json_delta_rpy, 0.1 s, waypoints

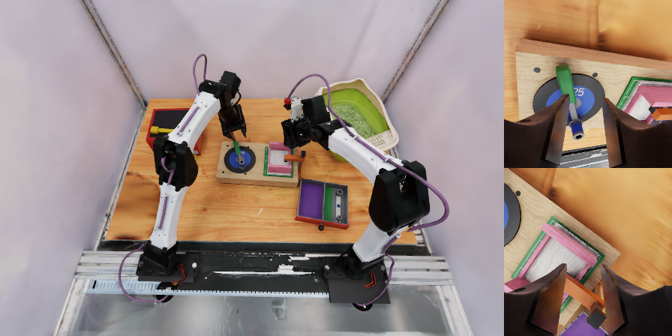R 417 -109 148, 57 41 -71, 54 -84 -5, 38. L 454 84 128, 24 -21 -95, 19 -95 26, 39. Camera -115 11 854, 50 2 -86, 2 -100 -2

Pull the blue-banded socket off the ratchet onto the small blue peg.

{"right": {"position": {"x": -21.4, "y": 81.5, "z": -3.0}, "rotation": {"roll": 3.1, "pitch": -6.7, "yaw": 8.6}}, "left": {"position": {"x": -36.0, "y": 7.7, "z": -3.4}, "rotation": {"roll": 2.4, "pitch": 9.4, "yaw": 2.7}, "grip": 0.46}}
